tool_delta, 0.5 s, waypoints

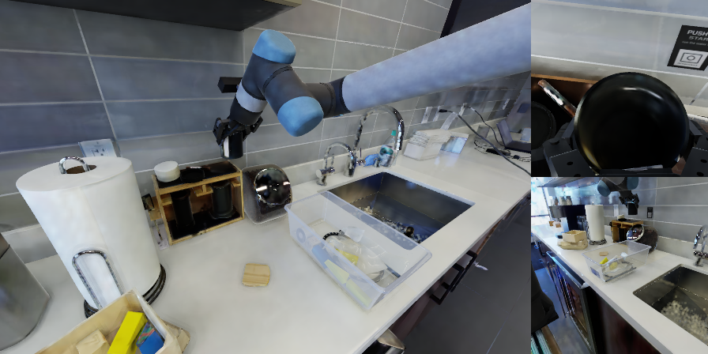R -100 168 584, -42 76 49, 76 0 65, 66. Camera 636, 1 45 89, 100 -2 0

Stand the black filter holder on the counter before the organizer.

R476468408500499500460
